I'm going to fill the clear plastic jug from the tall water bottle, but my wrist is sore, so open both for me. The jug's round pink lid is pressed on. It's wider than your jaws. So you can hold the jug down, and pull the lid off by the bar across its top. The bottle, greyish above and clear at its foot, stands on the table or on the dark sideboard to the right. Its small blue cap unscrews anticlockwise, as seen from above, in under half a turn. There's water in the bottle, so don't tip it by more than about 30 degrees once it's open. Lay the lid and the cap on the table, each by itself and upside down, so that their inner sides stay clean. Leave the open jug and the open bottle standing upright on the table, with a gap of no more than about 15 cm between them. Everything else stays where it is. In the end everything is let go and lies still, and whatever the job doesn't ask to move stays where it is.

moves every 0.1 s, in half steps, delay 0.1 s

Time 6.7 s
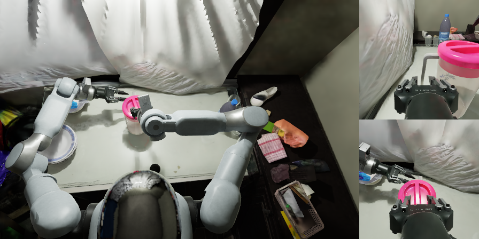C563 R478719375476575561593500536043e587664335 L466750405588542521522501403031e382712302

L522510501e503496508
L515510500e501494507
L512508503
L514508504
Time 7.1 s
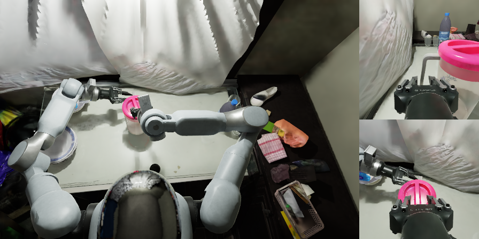C563 R478719375476575561593500536043e587664335 L469752406588543521522500403031e384713304

L517506501
L513506501
L513506501
L515506500
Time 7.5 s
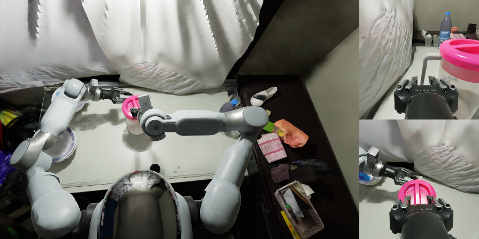C563 R478719375476575561593500536043e587664335 L471753407588542520522501403031e385713304

L512504499500500500470
L507502499500500500470
L505502498498502499481
L504502495498502499492
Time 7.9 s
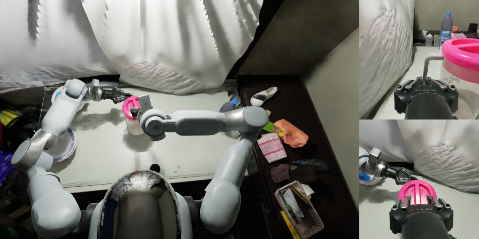C563 R478719375476575561593500536043e587664335 L472754407588542521523501403009e385713305

L504502495500500500492
L506500496500500500492
L503500497
hold
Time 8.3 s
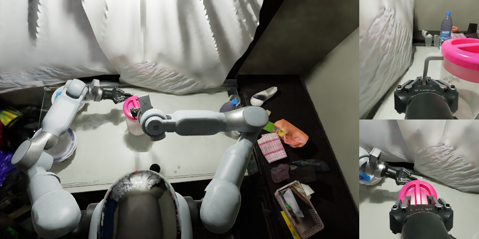C563 R478719375476575561593500536043e587664335 L473754407588542521522501403009e385713305

hold
hold
R498506504
R497514507
R495532515501498498494e497480501
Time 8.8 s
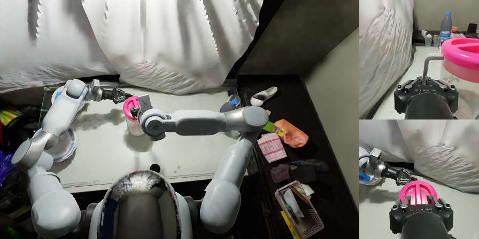C563 R478720376476575562593500536043e586663335 L473754407588542520522500403009e386713305

R492544518500496500494e497480501
R499528517501498498495
R501526513
R496526514
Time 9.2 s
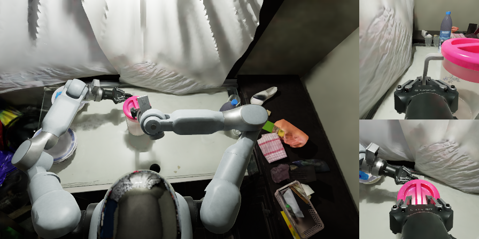C563 R476726379475575562593500538037e586661336 L473754407588542520522500403009e386713305

R498530510498498499500e496492500
R498520505e497482501
R500514509
R499514506
